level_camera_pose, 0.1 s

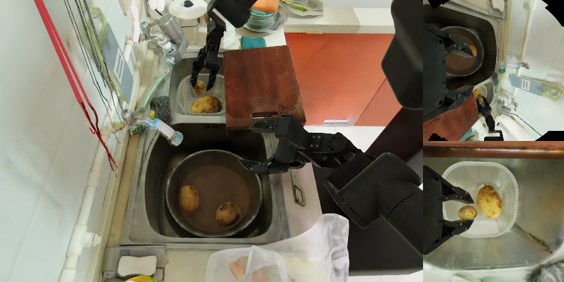R -46 847 846, -22 96 -15, -98 -22 3, 48. L 89 613 405, -71 55 44, 31 -31 90, 85. Camera 957, 0 83 56, 100 0 0
R489712461478596485402478503048 L522653351429555544531469590085

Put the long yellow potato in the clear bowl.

R489713462479597486402479503004 L522653351429555544531469590086
